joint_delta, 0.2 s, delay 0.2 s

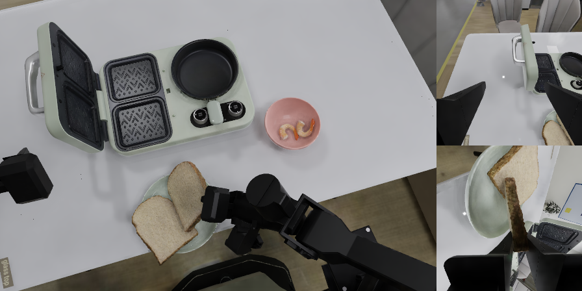R joints 42 79 36 9 -14 -113, 259 -3 87, 43 72 -55, 7 58 81, 12. L joints 0 71 82 -50 0 0, 350 290 310, 77 -1 -64, -1 -100 1, 86. Camera 148 -2 766, 31 -7 -95, -23 -97 -1

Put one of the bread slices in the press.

R497464539424500500499
